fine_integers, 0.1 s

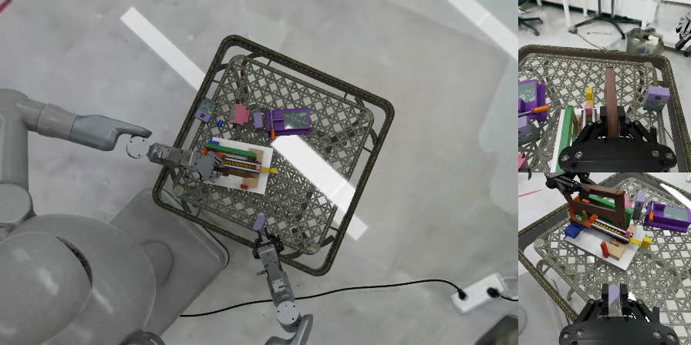R 389 -231 184, 39 76 -52, 90 -44 3, 13. L 438 -23 186, 50 -80 -32, -85 -52 -2, 13. Camera 414 -191 1491, 7 7 -99, 71 -70 0
38935,-23120,18423,-20065,-12670,-11537,1350,43822,-2266,18616,18998,-10799,13768,1299

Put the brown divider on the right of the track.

38917,-23182,18348,-20095,-12606,-11502,1377,43808,-1673,16467,19298,-10519,13690,0
